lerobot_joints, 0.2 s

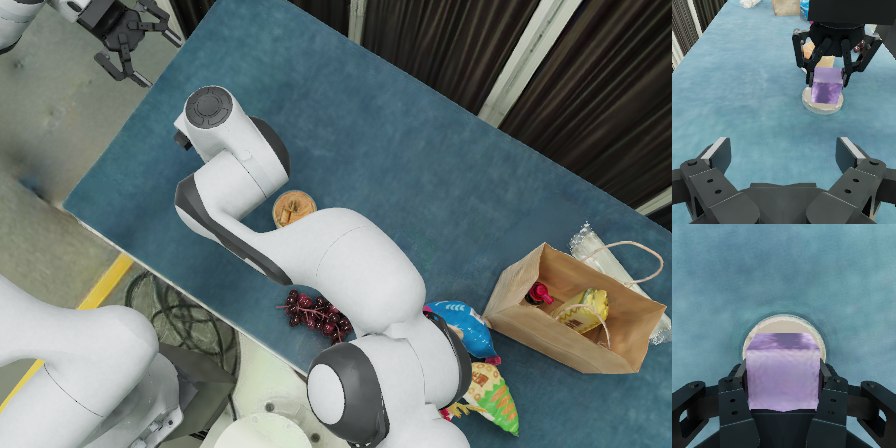R joints 24 59 43 -80 -44 121 -54, 412 341 52, -1 -1 -100, 100 -8 0, 48. L joints -95 -60 129 -85 -2 92 80, 482 552 133, 4 -84 -54, -100 -6 1, 85. Camera 202 -32 1377, 18 13 -98, 59 -81 0
{"right_j1.pos": 23.7, "right_j2.pos": 59.1, "right_j3.pos": 43.4, "right_j4.pos": -80.2, "right_j5.pos": -43.9, "right_j6.pos": 121.4, "right_j7.pos": -53.7, "right_grip.pos": 56, "left_j1.pos": -95.4, "left_j2.pos": -60.0, "left_j3.pos": 129.3, "left_j4.pos": -84.9, "left_j5.pos": -2.3, "left_j6.pos": 92.1, "left_j7.pos": 79.6, "left_grip.pos": 100}

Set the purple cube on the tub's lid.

{"right_j1.pos": 23.5, "right_j2.pos": 58.5, "right_j3.pos": 43.7, "right_j4.pos": -80.4, "right_j5.pos": -43.8, "right_j6.pos": 121.1, "right_j7.pos": -54.3, "right_grip.pos": 21, "left_j1.pos": -95.4, "left_j2.pos": -60.0, "left_j3.pos": 129.3, "left_j4.pos": -84.9, "left_j5.pos": -2.3, "left_j6.pos": 92.1, "left_j7.pos": 79.6, "left_grip.pos": 100}
